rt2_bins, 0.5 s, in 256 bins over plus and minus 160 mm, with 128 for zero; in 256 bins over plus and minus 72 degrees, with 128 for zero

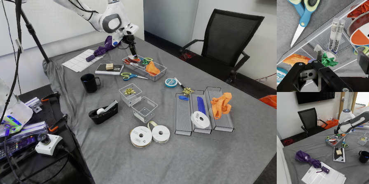R 750 56 127, 25 -12 -96, 48 88 2, 66. Camera 266 -730 624, 39 63 -68, 82 -57 -5

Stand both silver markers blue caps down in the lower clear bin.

0 137 123 90 128 128 127 145
